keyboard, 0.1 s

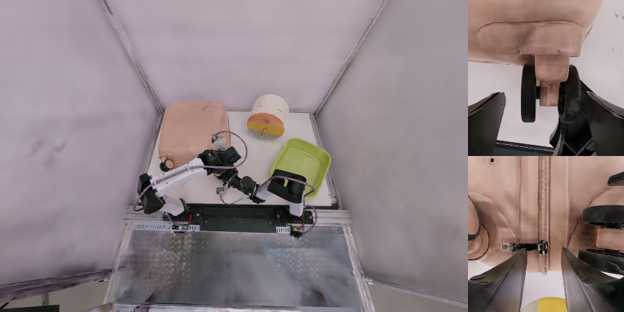R -54 843 406, -80 3 59, -2 -100 2, 31. L -74 772 398, -9 70 71, 99 2 12, 77. Camera 969, 0 87 49, 100 0 0

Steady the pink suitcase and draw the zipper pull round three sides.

R> x1 L> x40
